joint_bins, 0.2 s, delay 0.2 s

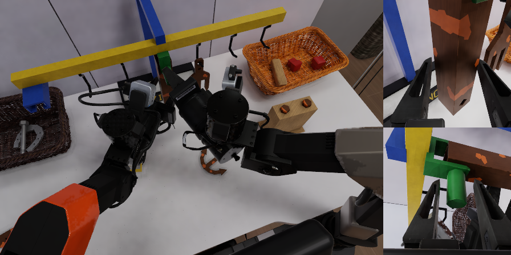R joints 52 106 -72 -33 -38 75, 393 -14 276, 97 24 -6, 1 -26 -97, 35. L joints -38 116 -62 -55 -4 2, 436 -14 199, 75 -66 -5, -66 -75 0, 48. Camera 89 50 655, 43 -16 -89, -34 -94 0

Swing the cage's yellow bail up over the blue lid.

128 128 128 128 128 128 94 128 128 127 129 128 128 169
